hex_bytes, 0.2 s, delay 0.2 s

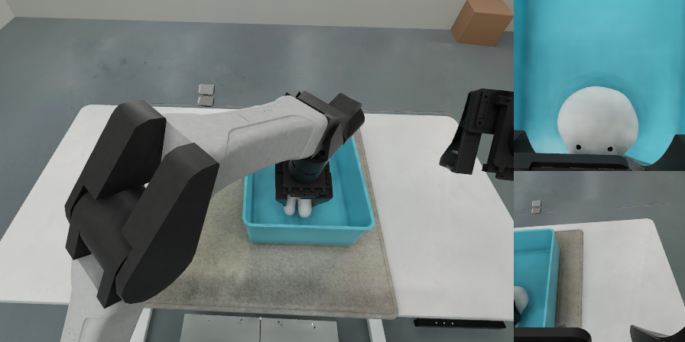R 316 319 261, 8 67 74, 99 1 -11, 73. L 92 504 305, 1 95 32, 100 -1 0, 50. Camera 548, 1 79 61, 100 -2 0

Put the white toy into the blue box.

80080080080080080003A7F77FF80380080080077F
